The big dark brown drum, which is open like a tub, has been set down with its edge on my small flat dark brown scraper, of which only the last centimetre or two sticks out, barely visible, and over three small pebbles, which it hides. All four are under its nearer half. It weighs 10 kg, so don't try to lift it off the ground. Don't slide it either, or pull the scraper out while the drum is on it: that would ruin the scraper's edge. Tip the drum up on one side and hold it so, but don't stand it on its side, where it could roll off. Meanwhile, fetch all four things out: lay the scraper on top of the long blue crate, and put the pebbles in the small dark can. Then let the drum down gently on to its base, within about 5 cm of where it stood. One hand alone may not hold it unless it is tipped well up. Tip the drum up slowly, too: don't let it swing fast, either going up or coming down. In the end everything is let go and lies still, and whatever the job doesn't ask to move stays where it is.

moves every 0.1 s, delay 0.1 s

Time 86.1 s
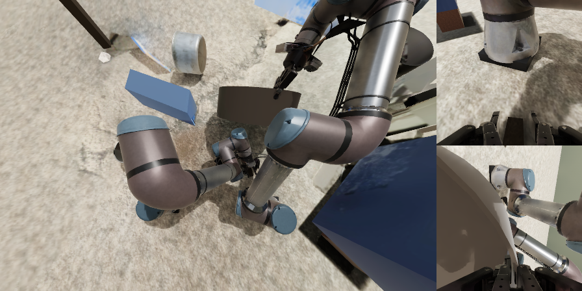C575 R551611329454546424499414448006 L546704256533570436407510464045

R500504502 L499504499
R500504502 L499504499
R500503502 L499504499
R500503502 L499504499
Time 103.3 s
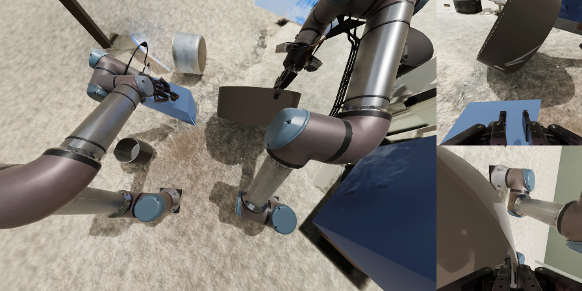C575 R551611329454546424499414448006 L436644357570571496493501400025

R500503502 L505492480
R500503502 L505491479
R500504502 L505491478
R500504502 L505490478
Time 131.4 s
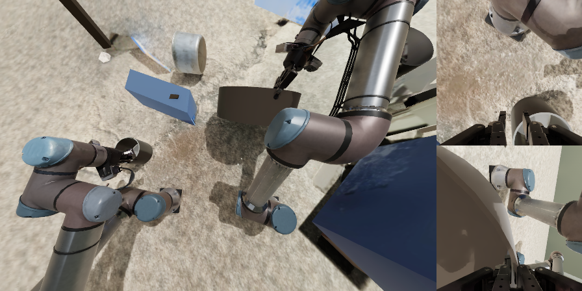C575 R551611329454546424499414448006 L388648274496599509410500456026

R500504502
R500504502
R500504502 L503501505500501500500
R500503502 L513503517500506500500
R500503502 L529505534500514500500
R500503502 L551510554500524500500
R500503502 L577516571500535500500
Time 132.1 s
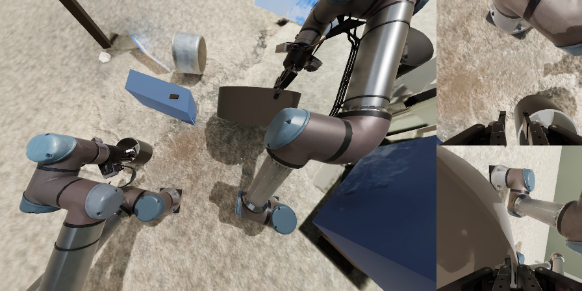C575 R551611329454546424499414448006 L392648280496599510407500462026

R500504502 L607523581500544500500
R500503502 L591521564500536500500
R500504502 L615528562501542499500
R500504502 L639538554501547499500
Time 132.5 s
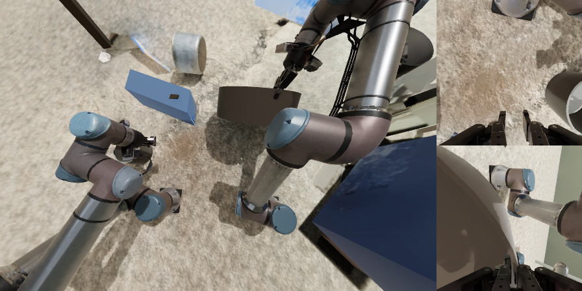C575 R551611329454546424499414448006 L414653297499599510400500494026

R500504502 L616532540501539499500
R500503502 L642543530501545500500
R500503502 L607533516500533500500
R500503502 L633545504500541500500
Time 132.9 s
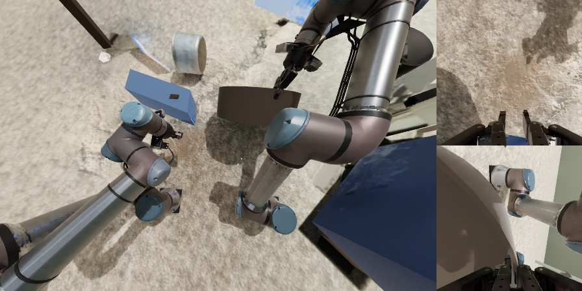C575 R551611329454546424499414448006 L444662308504599511404501529026

R500503502 L602535499500531500500
R500504502 L628548484501539499500
R500504502 L598538484501530499500
R500504502 L620550466501538499500
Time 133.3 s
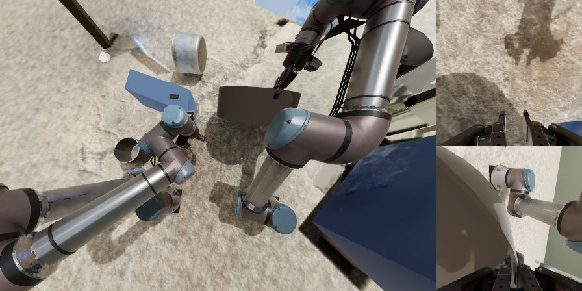C575 R551611329454546424499414448006 L468670308506599510415501552026

R500503502 L591539470500529500500
R500503502 L609551453500536500500
R500503502 L616559436500539500500
R500503502 L593550444500532499500
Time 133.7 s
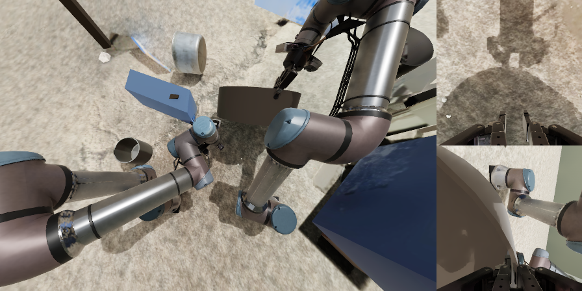C575 R551611329454546424499414448006 L497682299510599508435500576026

R500504502 L593554433501534499500
R500504502 L582553430501532499500
R500504502 L573550430501530499500
R500503502 L556540441500524500500
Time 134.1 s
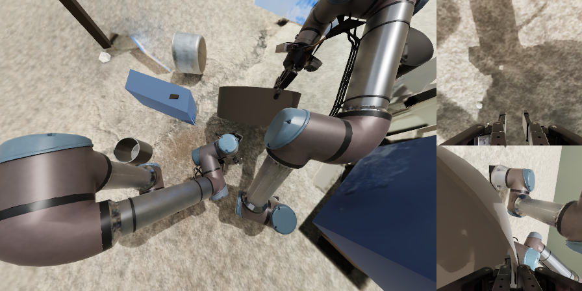C575 R551611329454546424499414448006 L517694285512599505456500590026

R500503502 L537528458500517500500
R500503502 L521517474500510500500
R500504502 L511509486500505500500
R500503502 L505504493
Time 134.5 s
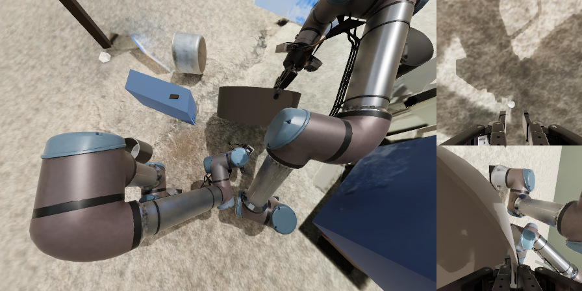C575 R551611329454546424499414448006 L528702274513599504471500596026

R500504502 L503502496
R500503502 L501501498
R500504502
R500504502
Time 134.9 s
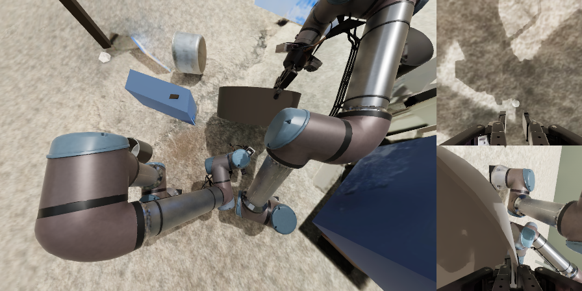C575 R551611329454546424499414448006 L528702273513599504472500596026

R500503502
R500503502
R500503502 L499501500
R500503502 L499502500
R500504502 L498502500
R500504502 L498503500
R500504502 L497504500
R500503502 L497504501
R500503502 L498504501
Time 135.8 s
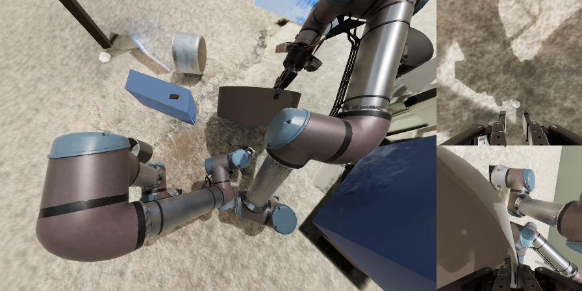C575 R551611329454546424499414448006 L528703273513599504472500596026

R500503502 L498504501
R500503502 L498504501
R500504502 L497504500
R500504502 L497504500
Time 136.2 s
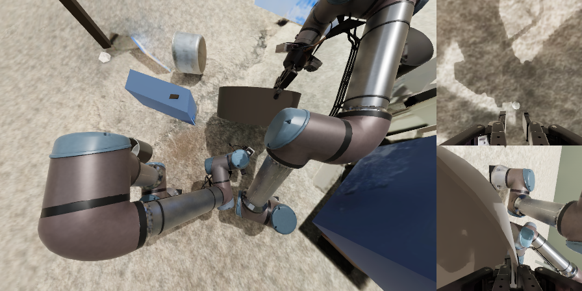C575 R551611329454546424499414448006 L528704273513599504472500596026

R500504502 L497504500
R500503502 L497504501
R500503502 L498504501
R500503502 L498504501
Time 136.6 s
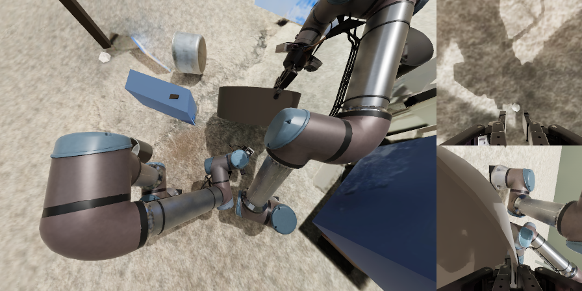C575 R551611329454546424499414448006 L527704273513599504472500596026

R500503502 L498504501
R500504502 L497504500
R500504502 L497504500
R500504502 L497504500
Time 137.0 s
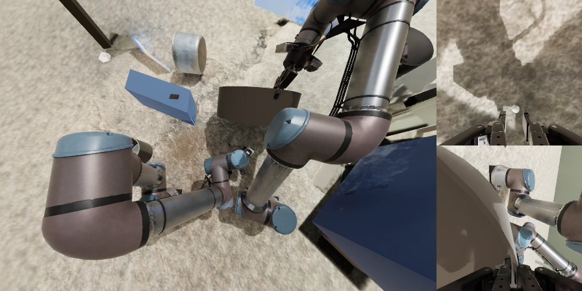C575 R551611329454546424499414448006 L527705273513599504472500596026

R500504502 L497504501
R500503502 L498504501
R500503502 L498504501
R500503502 L498504501
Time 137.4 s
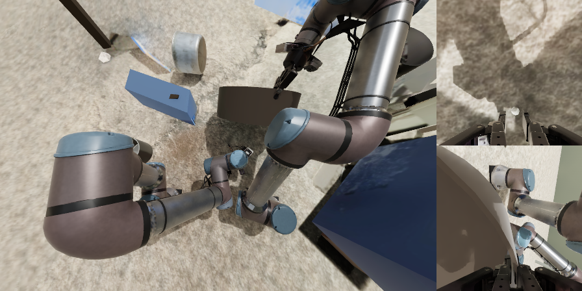C575 R551611329454546424499414448006 L527706273513599504472500596026

R500503502 L497504500
R500504502 L497504500
R500504502 L497504500
R500504502 L497504501
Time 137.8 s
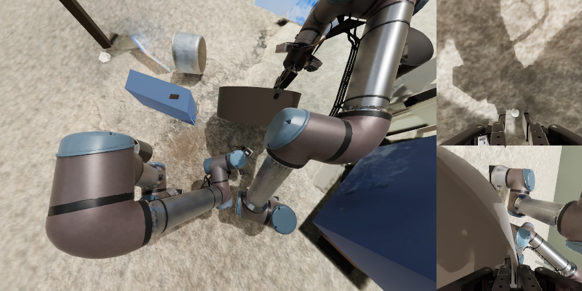C575 R551611329454546424499414448006 L526707273513599504472500596026

R500503502 L498504501
R500503502 L498504501
R500503502 L499503501
R500503502 L499503500
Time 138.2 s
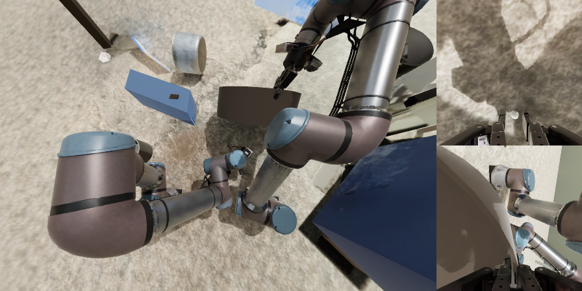C575 R551611329454546424499414448006 L526708273513599504472500596026

R500504502 L499503500
R500504502 L499504500
R500504502 L499504500
R500503502 L500503500
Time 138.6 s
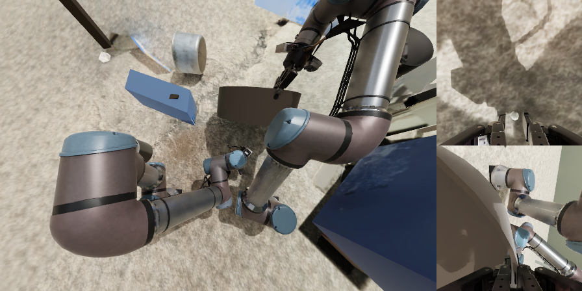C575 R551611329454546424499414448006 L526708273513599504472500596026

R500503502 L500503500
R500503502 L500503500
R500503502 L500503500
R500503502 L500503501
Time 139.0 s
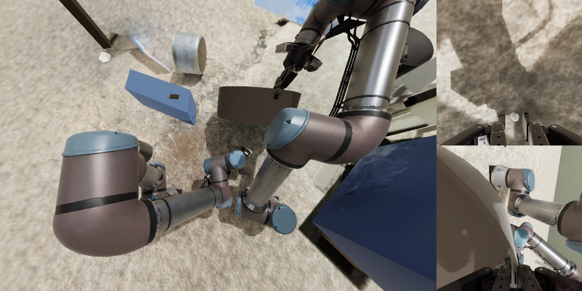C575 R551611329454546424499414448006 L526709273513599504472500596026

R500504502 L500503501
R500504502 L500503501
R500504502 L500503500
R500503502 L500500500
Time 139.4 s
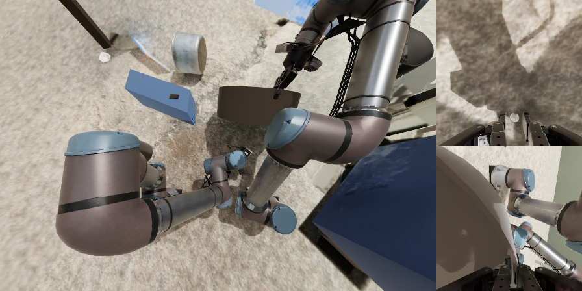C575 R551611329454546424499414448006 L526710273513599504472500596026

R500503502
R500503502 L500499500
R500503502
R500504502
R500504502
R500504502
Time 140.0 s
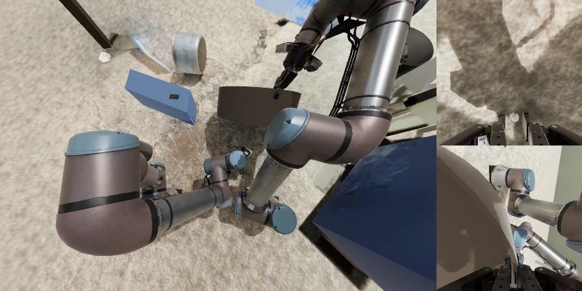C575 R551611329454546424499414448006 L526710273513599504472500596026

R500503502
R500503502
R500503502
R500503502
R500503502
R500504502
R500504502
R500504502
R500503502 L499500500
R500503502
R500503502 L498500500500500499474
R500503502 L498500500500500499474
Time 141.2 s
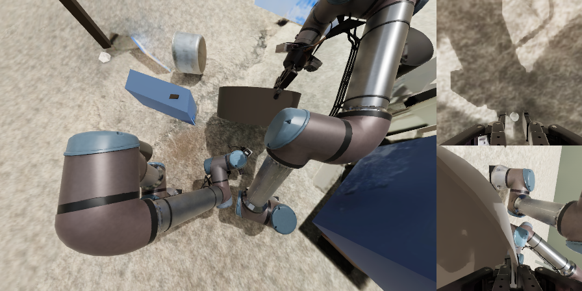C575 R551611329454546424499414448006 L526709273513599504472500596026

R500504502 L498501500500500500474
R500504502
R500504502 L499501500500500500488
R500503502 L499501500500500500488
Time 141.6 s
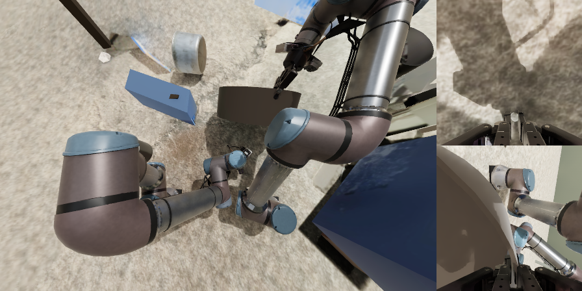C575 R551611329454546424499414448006 L526709273513599504472500596013

R500503502 L499501500500500500488
R500503502
R500503502
R500503502
R500504502
R500504502 L495482499
R500504502 L490465498
R500503502 L485448497
R500503502 L482437496
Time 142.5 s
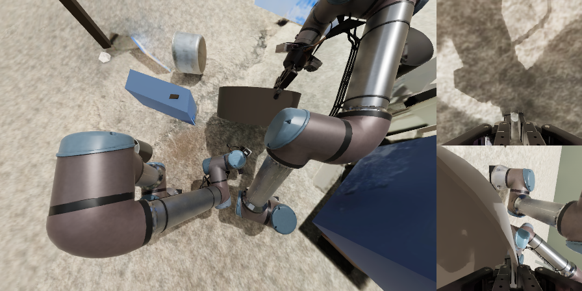C575 R551611329454546424499414448006 L524705273513599504472500596013

R500503502 L486448497
R500503502 L491463498
R500504502 L495478499
R500504502 L498488499
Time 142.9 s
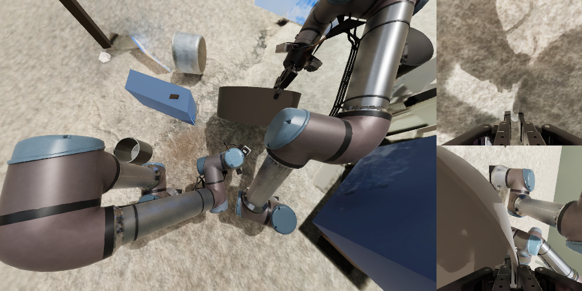C575 R551611329454546424499414448006 L521694272513599504472500596013

R500504502 L500493499
R500503502 L501496500
R500503502 L501497500
R500503502
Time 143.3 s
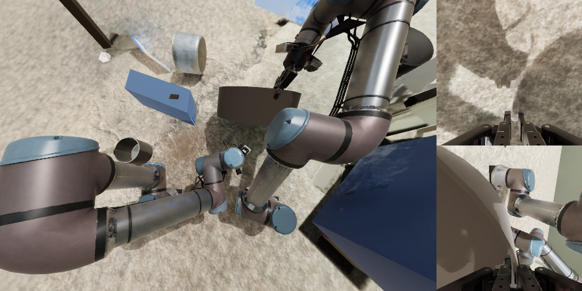C575 R551611329454546424499414448006 L520692272513599504472500596013

R500503502
R500504502
R500504502
R500503502
R500503502 L498501503
R500503502 L492499512500497500490
R500503502 L482496527500492500490
